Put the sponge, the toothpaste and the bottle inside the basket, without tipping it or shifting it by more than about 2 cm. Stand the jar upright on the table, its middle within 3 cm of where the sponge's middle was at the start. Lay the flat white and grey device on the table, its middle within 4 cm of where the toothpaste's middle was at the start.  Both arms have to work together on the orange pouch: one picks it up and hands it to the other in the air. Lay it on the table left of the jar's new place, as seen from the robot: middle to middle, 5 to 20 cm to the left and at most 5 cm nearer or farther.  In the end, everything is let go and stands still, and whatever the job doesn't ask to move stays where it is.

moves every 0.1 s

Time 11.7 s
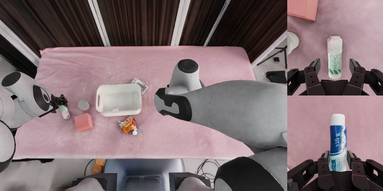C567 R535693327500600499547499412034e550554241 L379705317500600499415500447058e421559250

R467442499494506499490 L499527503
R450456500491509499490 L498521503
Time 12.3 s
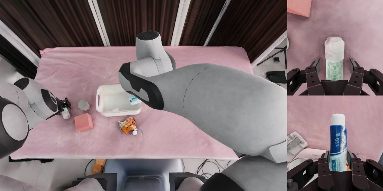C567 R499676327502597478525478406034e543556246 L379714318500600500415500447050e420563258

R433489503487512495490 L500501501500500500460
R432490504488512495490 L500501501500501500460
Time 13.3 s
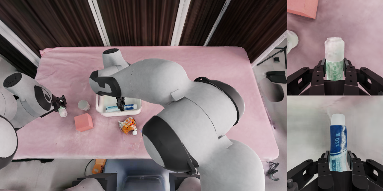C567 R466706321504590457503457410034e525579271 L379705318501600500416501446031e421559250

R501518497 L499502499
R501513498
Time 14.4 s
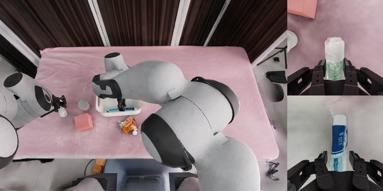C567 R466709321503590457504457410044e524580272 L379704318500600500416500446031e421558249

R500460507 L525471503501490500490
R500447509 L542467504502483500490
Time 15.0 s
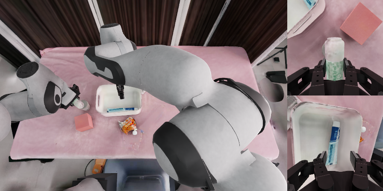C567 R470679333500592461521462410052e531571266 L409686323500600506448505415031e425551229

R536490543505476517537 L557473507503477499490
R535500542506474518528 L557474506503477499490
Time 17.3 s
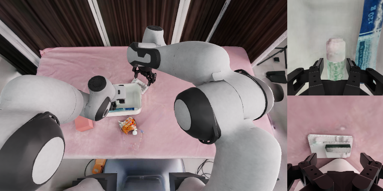C567 R492704360480594472581499442085e544584282 L452712332499599516509516402045e439562256

R496516497 L499481498
R494522496 L500459497
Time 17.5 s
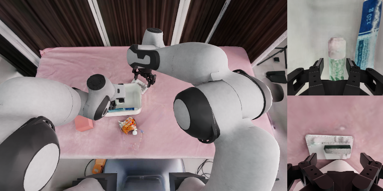C567 R492708359480594471582499442085e543585283 L452707332499599516509516402045e438560252

R493522497 L500445495
R496515497 L499436493
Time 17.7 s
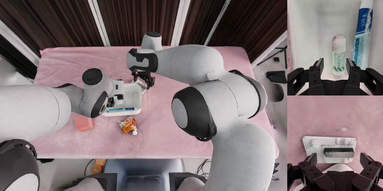C567 R490712358480594471582499442085e543587284 L452695332499599516509516402045e435555241

R497511498 L497436491499499500500
R498507499501500500460 L485452483497497500540
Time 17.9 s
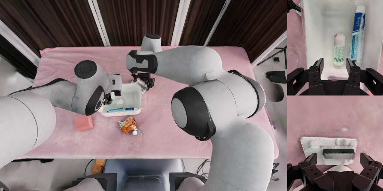C567 R490714357480594472581499442083e542587284 L451682330499599516511516402047e433551229

R498505501501500500460 L474466476496496499540
R499502501500500500460 L459496467495494499537
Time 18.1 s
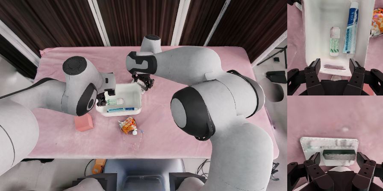C567 R490714357480594472582500442068e542588284 L445677324499599512515512402062e430550221

R500501501500500500460 L453513463495493498528
R500502501500500500460 L451525461495492499518
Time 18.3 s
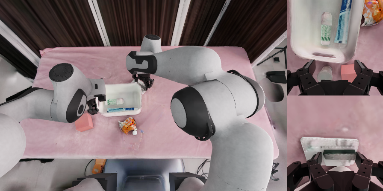C567 R490714357480594472582500442064e542588285 L435681316499600508521508402080e428550217

R499502501500500500460 L453524465496492499509
R501493504500500500460 L456522467496493499500
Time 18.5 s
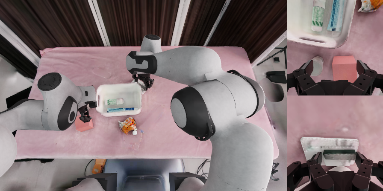C567 R490714357480594472582500442064e542587284 L425686308499600504527504404085e427550215

R503484506 L457522469495494499500
R505477507 L468516477497495499500
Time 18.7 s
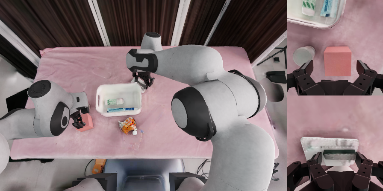C567 R491710359480594472582500442064e543586284 L417690302500600501531501405085e426550215

R505477506 L478511485498497500500
R502489503 L493504495
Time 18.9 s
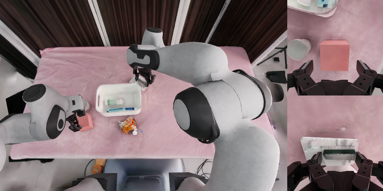C567 R492706360481594472582500442064e543585283 L413692299500600500533500406085e425550215

R500498501 L497501499
R499502500
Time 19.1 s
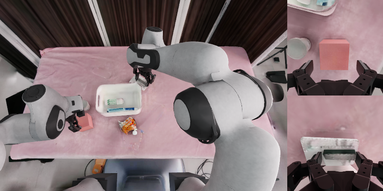C567 R492705360481594472582499442064e543585283 L413692299500600500533500406085e425550215

R499501501
R499501502
R499501502
R499501501
R499501501
hold
R499501501
R499501501
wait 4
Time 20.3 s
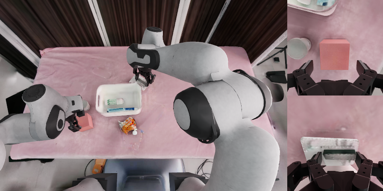C567 R492706360481594472581500442064e543585283 L413692299500600500533500406085e425550216

hold
R510500497 L500511500
R521500493 L500523501
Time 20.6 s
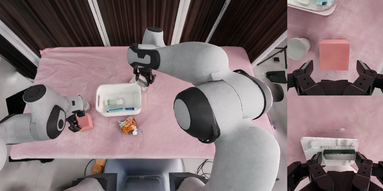C567 R494706360481594472582499442064e544584282 L413694299500600499533499406085e425550218

R543499484 L500531501
R557497477 L501530501
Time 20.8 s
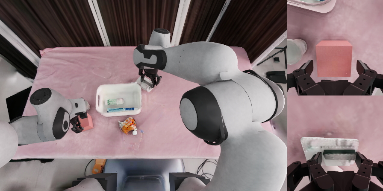C567 R503706357481594471582499442064e548580280 L413701299500600499533499406085e425551227

R562497467 L501520501
R559498461 L500515501
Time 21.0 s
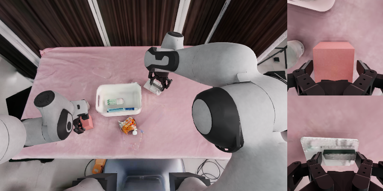C567 R517705350480594471581499442064e553575275 L413705299500600499533499406085e426552232

R549499452 L500508502
R543499446 L500505501
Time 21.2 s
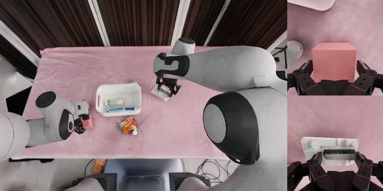C567 R527705340480594471581499442064e556569269 L413707299500600499533499406085e426553234

R533503449 L500500501501501500460
R526507456 L500498500501500500460
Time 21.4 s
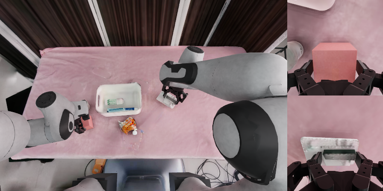C567 R534706330480594471581499442064e557565264 L413707300500600500532500405077e426553235

R514514472 L500496500500500500460
R508517482 L500496499500500500460
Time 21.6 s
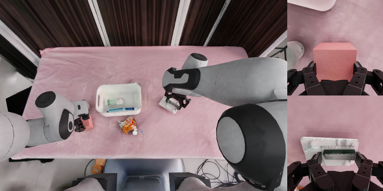C567 R537709325480594472581499442064e558564262 L413706300500600500532500405061e426552234

R502516493 L500489499500500500460
R500514497 L500483499500500500460
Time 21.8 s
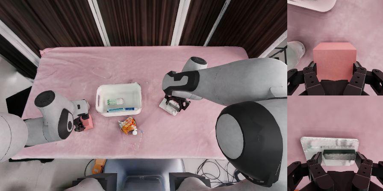C567 R537713323480594472581500442064e558565264 L413704300500600500532500405061e426552231

R500508500500500500514 L500478499500500500460
R500503500500500500514 L500479498500500500460
